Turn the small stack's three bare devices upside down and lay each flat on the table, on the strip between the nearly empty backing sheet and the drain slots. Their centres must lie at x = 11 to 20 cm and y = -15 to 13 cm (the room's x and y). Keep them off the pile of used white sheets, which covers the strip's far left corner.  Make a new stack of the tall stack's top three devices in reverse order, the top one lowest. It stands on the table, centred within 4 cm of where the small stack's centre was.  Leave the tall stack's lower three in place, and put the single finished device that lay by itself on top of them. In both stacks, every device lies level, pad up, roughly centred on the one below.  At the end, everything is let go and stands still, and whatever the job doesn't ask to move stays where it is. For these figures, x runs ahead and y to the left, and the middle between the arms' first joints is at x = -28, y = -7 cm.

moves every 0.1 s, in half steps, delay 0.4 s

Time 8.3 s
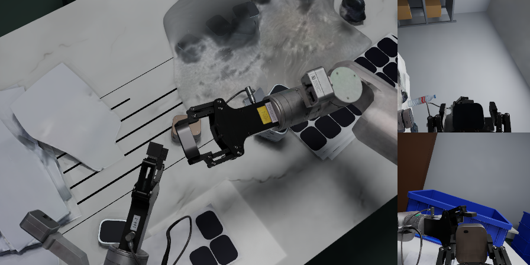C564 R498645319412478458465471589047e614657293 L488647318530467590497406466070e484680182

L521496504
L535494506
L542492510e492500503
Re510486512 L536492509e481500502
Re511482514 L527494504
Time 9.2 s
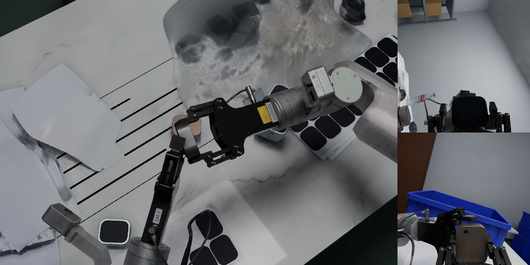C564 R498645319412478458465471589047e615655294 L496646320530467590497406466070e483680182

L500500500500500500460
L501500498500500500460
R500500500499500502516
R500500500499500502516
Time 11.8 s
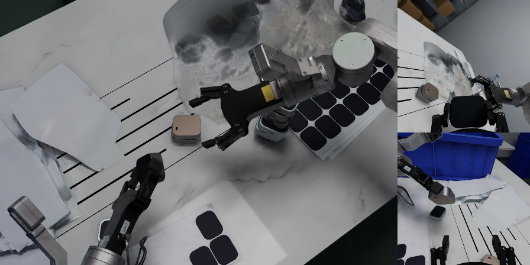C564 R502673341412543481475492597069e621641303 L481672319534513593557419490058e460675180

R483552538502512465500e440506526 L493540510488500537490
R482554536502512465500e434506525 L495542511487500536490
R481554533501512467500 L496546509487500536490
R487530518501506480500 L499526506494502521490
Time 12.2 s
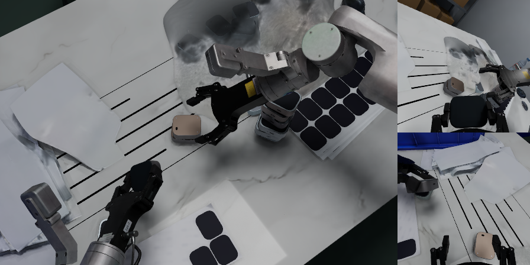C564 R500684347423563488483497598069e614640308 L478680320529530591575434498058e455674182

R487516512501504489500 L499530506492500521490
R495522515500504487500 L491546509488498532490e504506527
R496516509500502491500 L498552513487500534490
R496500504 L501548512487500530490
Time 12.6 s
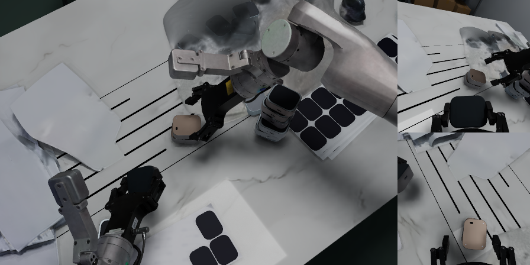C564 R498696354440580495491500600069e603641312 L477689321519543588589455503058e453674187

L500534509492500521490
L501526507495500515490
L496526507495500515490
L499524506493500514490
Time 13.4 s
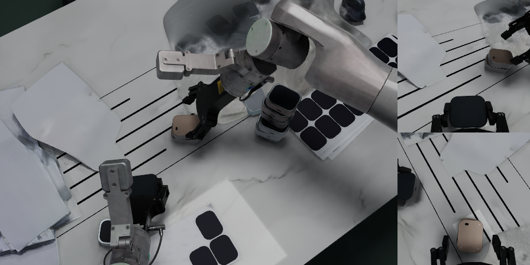C564 R497699356446584496493500600069e598640314 L475705323501558581599488507058e453675194

L497510505496500507490
L497510505499500506490
L498508504499498506490
L499506502
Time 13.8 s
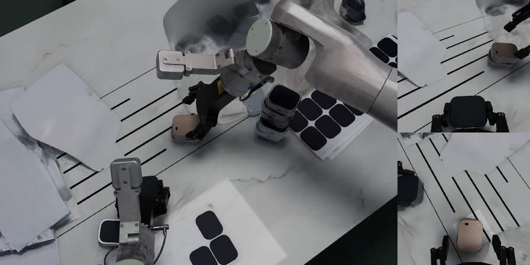C564 R497699356446584496493500600069e598640314 L475708324497560580600495508058e454675196

hold
hold
L498498504
L498498504
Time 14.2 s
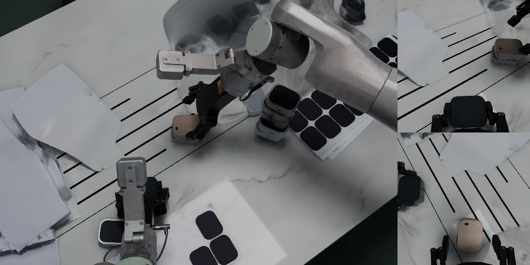C564 R497699356446584496493500600069e598640314 L475710324494561579600499508058e454675197

hold
hold
hold
R496512500499508493493 L497504501
R493524501499514488493 L497510501
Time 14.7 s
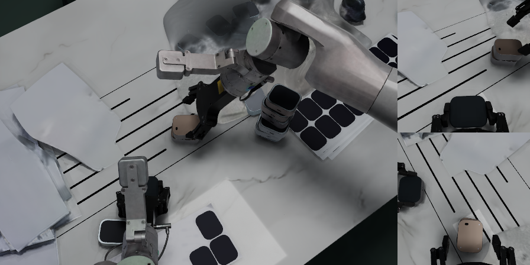C564 R497699356446584496493500600069e598640314 L475710325494561579600499508058e455676198

R488536496499510488495 L500514500
R491544496501508489500 L500518500
R494538495498504495500 L500514500
R497530492 L501510498
R500516496500500500460 L501504498498502499514
R500508496500500500460 L501504498498502499514
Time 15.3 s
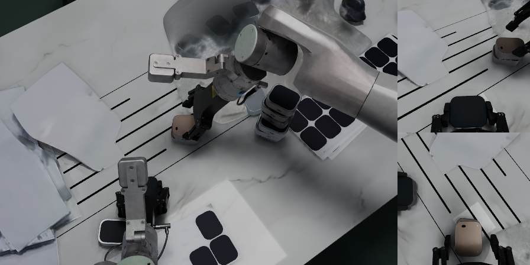C564 R496704358452588501501500600063e594641314 L475711325493561579600499509058e455676198

R500502496500500500460 L499504497500500500511
R499502497500500500460 L498502499
R499502497498500499460 L499504497
R501502498498500499460 L499504497
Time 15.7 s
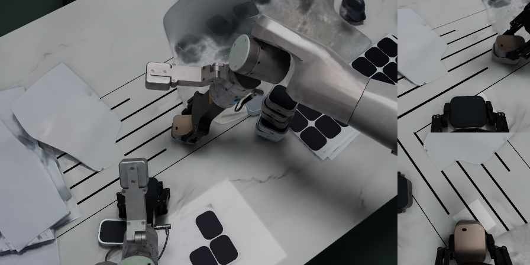C564 R496709357453588501502500600049e592643313 L475713325494561579600499508062e455675198

hold
R501492498 L501492498
R501482498 L503482499
R500460496501498507490 L501460498503500490500
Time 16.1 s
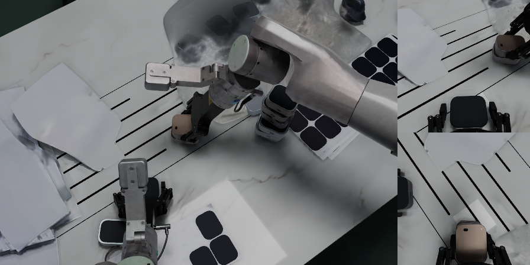C564 R496709357453588501503500600046e592643313 L475713325494561579600499508069e454675198

R501442494501496512490 L499444497506500483500
R503438486502492523490 L494440495513500475500
R503438477501488534490 L496444491514500467500
R512446472500488536490 L490448488513500464500
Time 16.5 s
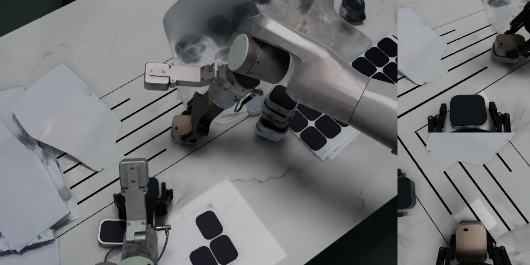C564 R495707356453588500502501600046e593643313 L475711324495561579600498508069e454675197

R514450471500488536490 L492446489516500463500
R513450469500488536490 L491446491515498465500
R513450469498488535490 L494450490513498464500
R513448469498488535490e539518466 L494446490513500464500
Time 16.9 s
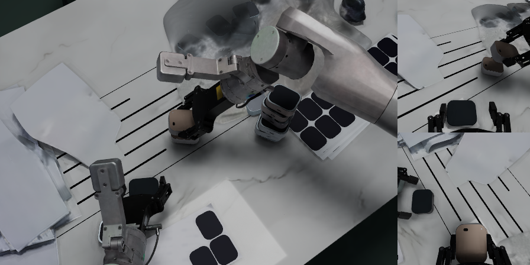C564 R495694352437578497495500600047e602643311 L476700323508555583597477506069e453674192

R513448470500488536490e533520465 L494448490513500464500
R512450468499488538490 L495448493515498465500
R512452468499486538490 L497450492515498465500
R511450470500486536490 L500448491514500462500
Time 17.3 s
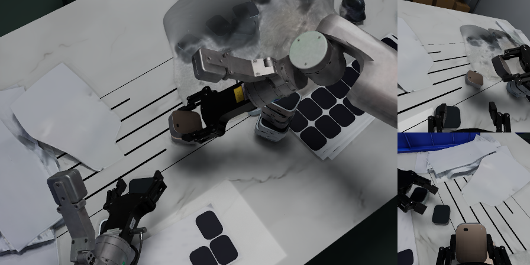C564 R496683345419558489485497599047e613645305 L476689321522542588587451501069e453673186

R510448471498488535490 L501446494514500462500
R508448470497488537490 L502448496514500462500e538512492
R506448470499488538490 L504450496514500462500e541514494
R503448468499488538490 L506448496514498462500
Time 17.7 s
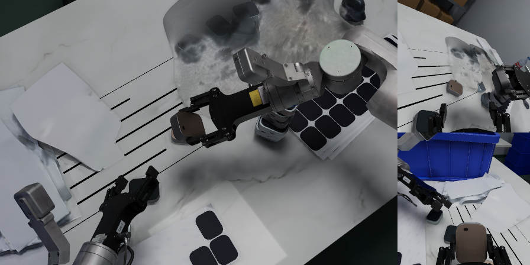C564 R497671338408534480476492597047e618648299 L476679319532526591571430495069e455673181

R501446467499488538490 L508448497513498464500
R498446468499488538490 L514446498514500462500
R496446467499486538490 L517444497514500462500
R496448469499488538490 L519446498514500462500
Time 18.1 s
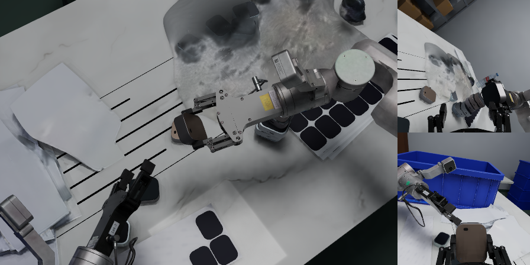C564 R499660331405508471470485594047e619651296 L478668318537507593550414486069e461675179

R493448470500488536490 L522444500514500462500
R495466479499492524490 L521454502511500470500
R496480494498498513490e498492513 L518466500508500479500
R499488497499498506490e507484517 L512474499508500484500
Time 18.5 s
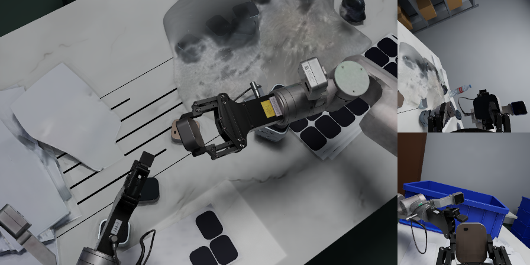C564 R499648323410480461466475591047e614657293 L482656317536485592522406476069e469678180

R501496498504498502490 L511478501506500487500
R500492500 L508486502503500490500
R500494500501500503490 L506488501502500492500
R500496500 L506488501504500493500
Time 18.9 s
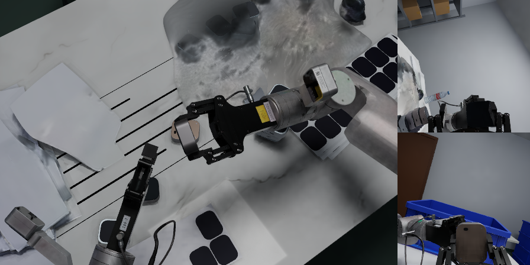C564 R498643319415469457465472590047e611658293 L485648317533473590506405470069e475679181

Re508482515 L506486501504500491500
Re511478519 L506486501504500491500
L504490500501500494500
R501496503 L502494501
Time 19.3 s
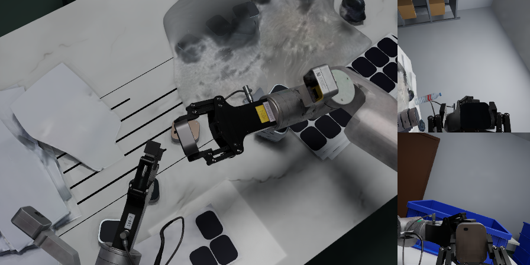C564 R498643319415469457465471589047e611657294 L487647318532470590501405468069e478680181

L500494500
L500496500
L500496500
L500496500
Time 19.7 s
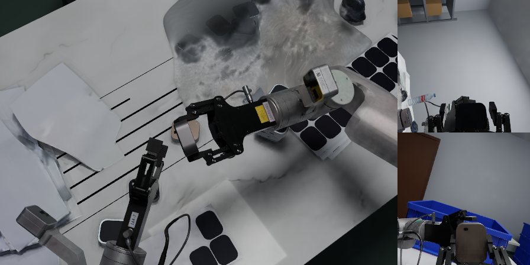C564 R498642319415469457465471589047e612655296 L488645318531468589497406467069e479680182

hold
hold
hold
hold
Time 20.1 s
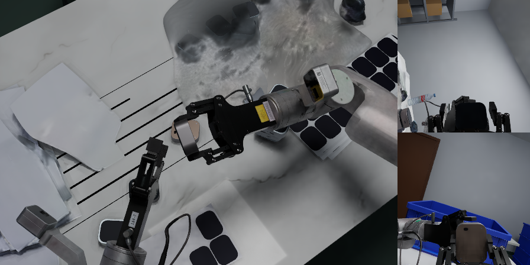C564 R498642319416468457466471589047e612655296 L488645318531468590497406467069e480680182

L509496500
L520492501
L533490505
L540490509
Re505486512 L536492509e495502506
Re506484514 L525496508e484500505
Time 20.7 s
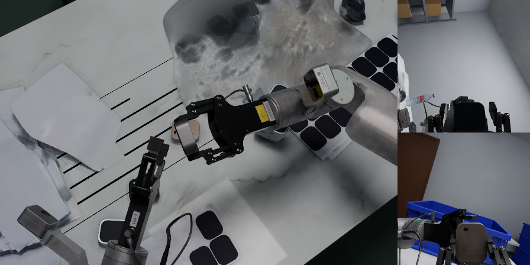C564 R498642319416468457466471589047e613655296 L489644318530467589496406467069e480680182

L513498504501500503460
L504500502502500501460
L500500500502500501460
L500500500500500500460
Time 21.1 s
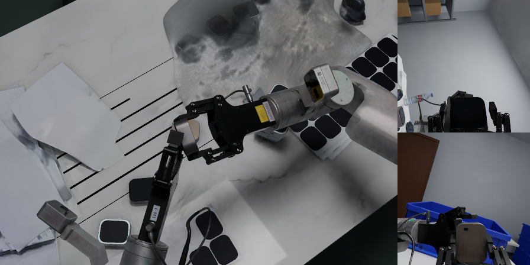C564 R498642319416468457466471589047e613654297 L495642319530467590496406467069e482680183

L500500500500500500460
hold
R500502500500500500516
R500502500500500500516
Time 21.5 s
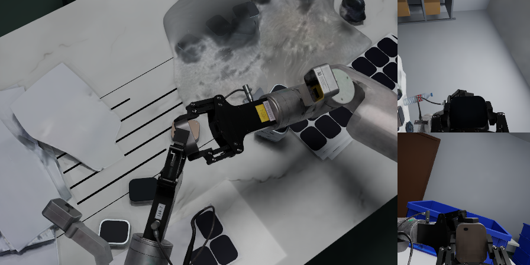C564 R498642319416468457466470589047e613653298 L496642320530467589496406466058e481680183

R500500500500500500514
hold
hold
hold
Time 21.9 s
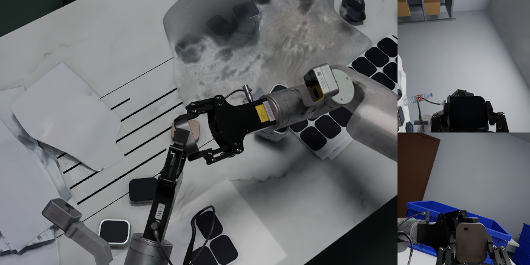C564 R498642319416468457466470589052e613653298 L496642320530467589496406466058e481680183

hold
R510498503500500500509 L490502497
R519498507500500500509 L483504494499500502490
R526508515499502493506 L470518492495498511490
R529518523499506484500 L464530491491496518490
R519536530500510473500e539462506 L470542494485494526490
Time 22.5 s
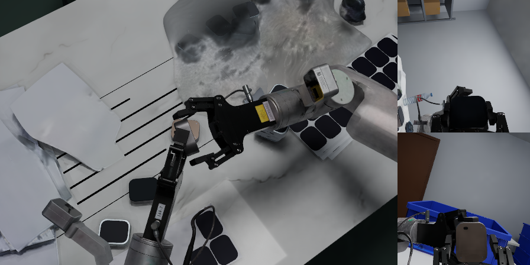C564 R498642319416468457466471589062e614653298 L496642320530467589496406466058e480680183

R507548530499514466500 L481550497482492531490
R500554527501514462500 L487548498481494533490
R497552528501512462500 L488548501481494533490
R495552529501512462500 L493544501482494536490
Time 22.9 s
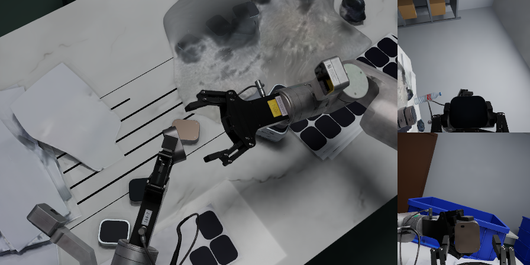C564 R503644323412474460466474590069e618649298 L491647319531474591505404471058e476679181

R495552529501514462500 L499544502483494534490
R493550528501514462500 L501542503483494534490
R491550527501512462500 L503542504481494533490
R488548528500512464500 L506538505481494533490
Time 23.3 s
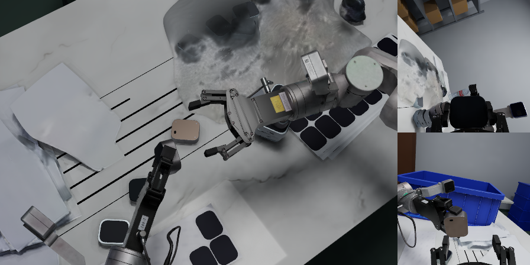C564 R502657330405502470470484594069e624642300 L489659319530498595533406488058e471678179

R487548530500514464500 L508540506483494534490
R487548530500514464500 L510538507483494534490
R487548527502512465500e470508516 L513540506482496531490
R484550528502512465500e462512519 L516538508482496531490
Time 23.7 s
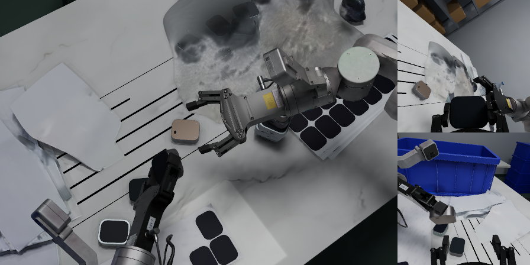C564 R500668336406529480477492597069e624639302 L488670319523519595556417503058e468678180

R483548530499512466500 L515544510481494533490
R485550530500512464500 L517544511484494532490
R485550535500512464500 L517546511482496531490
R486552533500512464500 L519552512481496533490
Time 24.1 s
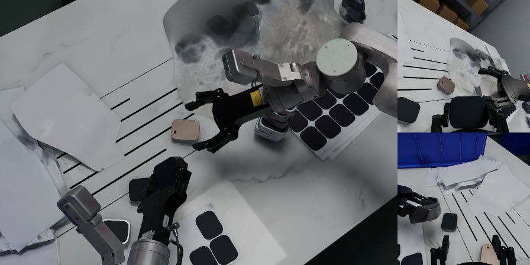C564 R499679342415551489485497599069e621638305 L489678320513535593572433515058e468679185

R485554535500514464500 L519550512481494533490
R487550531501512467500 L521554511482494531490
R488542528500510473500 L519546512484496528490
R490530520500506482500 L513536509488498519490
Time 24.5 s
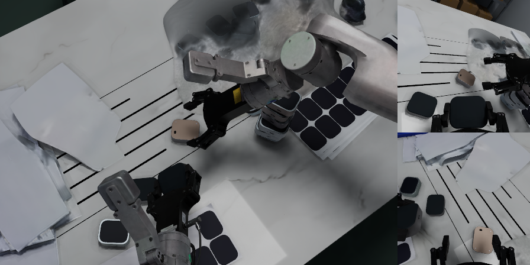C564 R498693350434575497496501600069e609639311 L491690322496550586587459528058e471680193

R493518510499504488500 L509528509492498516490
R496512504499502493500 L506528505492496516490
R496508504501502494500 L509524504492498512490
R498508504 L508518506493498510490e500498522
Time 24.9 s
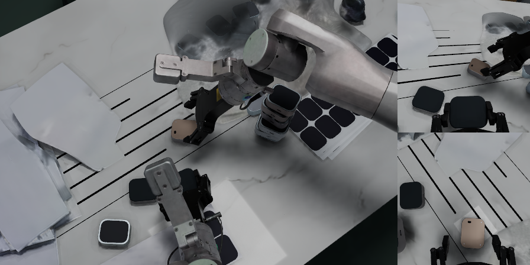C564 R497701355448586501503501600069e599639315 L494699323483557580591479535058e475681200

R496506503499500497500 L504514506496498509490e496498521
R499506502 L506508505497500505490
L503508504497500505490
L503508504497498505490
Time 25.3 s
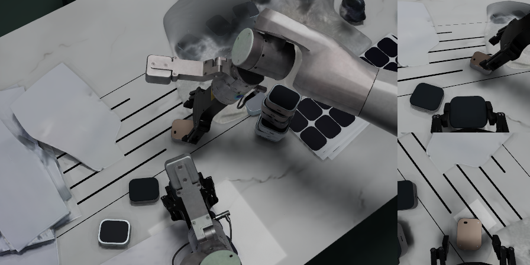C564 R496704357453588502505500600069e595638316 L495705324476560576592490537058e478681204

L501510503496498507490
L504510502497500505490
L501504503
L501500503
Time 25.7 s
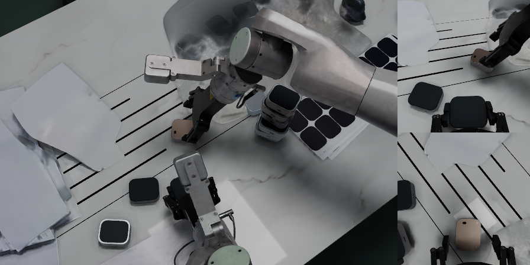C564 R496704357454589502506501600069e594638316 L496707325472561574592495538058e478681207

hold
hold
hold
hold
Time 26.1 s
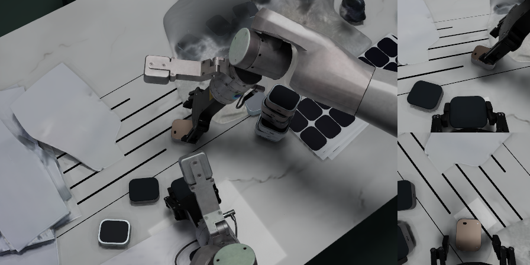C564 R496704357454589502505501600069e594638316 L496709325470561573592499538058e478681208

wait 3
R498512499500506491493 L500506500
R495524497501510485493 L500512500
R489534495499508488495 L501518498
R491542496498506490500 L499522497
R499538497499504493500 L499520497
R500528496 L499514497
R502514501500500500460 L499508497499500502514
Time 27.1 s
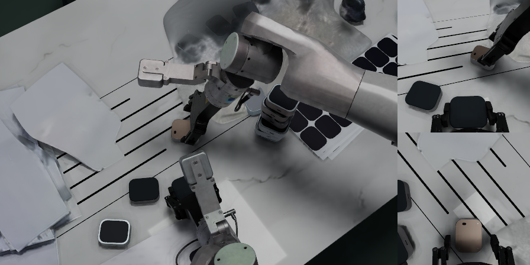C564 R496708357460592504510500600064e591639316 L496710325470561574592498538058e479681208

R502506501500500500460 L499504497499500502514
R500502500500500500460 L499502497500500500512
R501502498500500500460
R501502498500500500460
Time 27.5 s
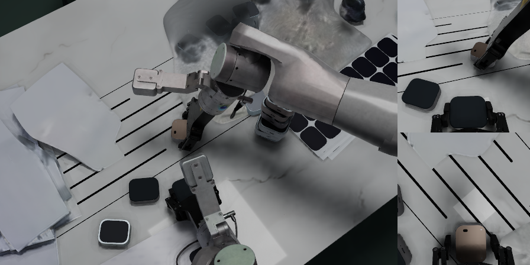C564 R495714357463593504512500599057e587641315 L496712325470561574592499538058e478681208

R501502498500500500460
hold
R503490499 L501492498
R503480499 L501482498
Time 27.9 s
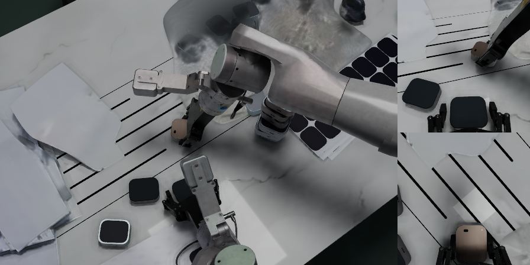C564 R495714357463593504512500599047e587641315 L496713325470561574592499538070e478681208

R499456497501498507490 L496464498504500493500
R496438494502496514490 L493450496508502484500
R501434485501490525490 L483446494514504476500
R505438476502486532490 L479450489518504469500
R512444472503486535490 L473454487519504467500
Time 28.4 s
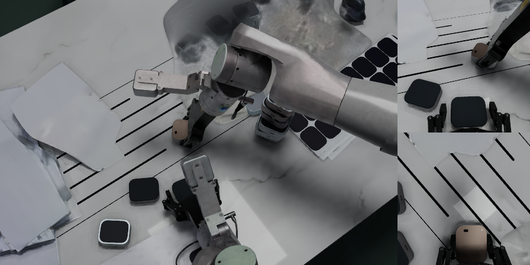C564 R495712356463593504511500599047e589641315 L496710325471561574592498538070e478681207

R513446470502486537490 L473454487519504467500
R514446471502486537490 L470454487519504467500
R515446470500486536490 L472454488521504468500
R513446469500486536490 L472454488521504468500
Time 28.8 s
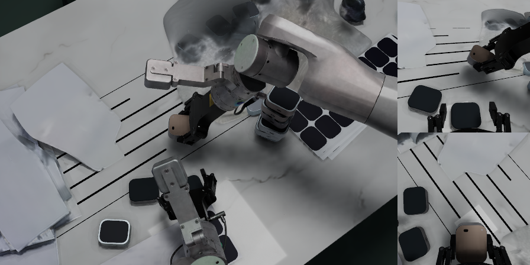C564 R494699351446584501503500600047e600640314 L495700324486557581591476533070e473681201

R514446471502486537490 L475456487519506467500
R513446470502486537490 L474456489518504469500
R513448470501486534490 L474456489518504469500
R511448470501486534490 L479454489519504467500
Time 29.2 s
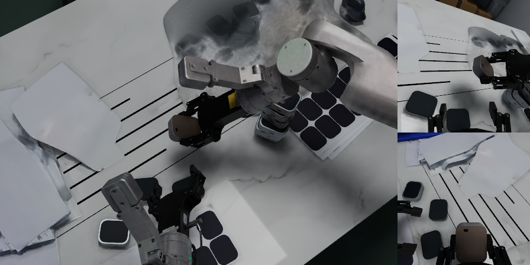C564 R495686344423563493490498599047e614640308 L491688321505543590582446521070e465679189

R511446470502486537490 L478456491519504467500
R509446469502486537490 L484456492519504467500
R508448470500486536490 L483458494516504468500
R505446471502486537490 L487460496517506466500
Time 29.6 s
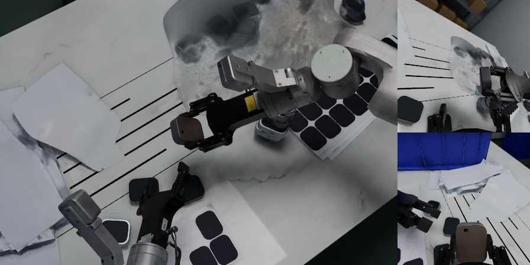C564 R497676338411544486481494598047e621640303 L488679320517529594568428510070e462677182

R502446470502486537490e491530482 L487458496519506467500
R499444466500484536490e484536483 L490460497516504468500
R496442467499486538490 L496456498517504466500
R496444469501486538490 L502454501520506465500
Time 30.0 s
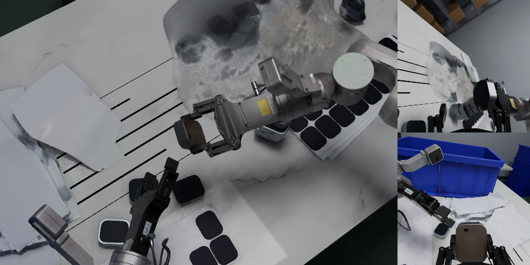C564 R498664331405519475473486595047e624642300 L487668318527510596548412496070e462675177

R494446468502486537490 L502456501519506467500
R495462479499492524490 L504464502513504473500
R496478491500496513490 L503474504510502480500
R499488497501498507490 L503480504507502486500
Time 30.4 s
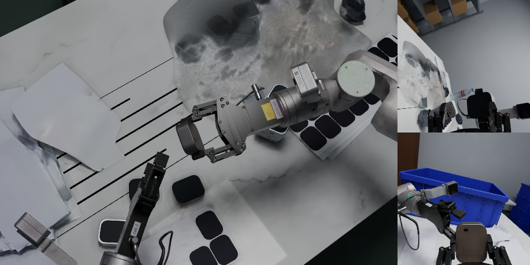C564 R499653323407494464467477591047e621648297 L486658317532489594525405481070e465676177

R498488499499498506490 L504486502505502489500
R498486499 L504486502504502491500
R498488499502500505490 L504490502504502493500
R499490502 L504488502504500493500
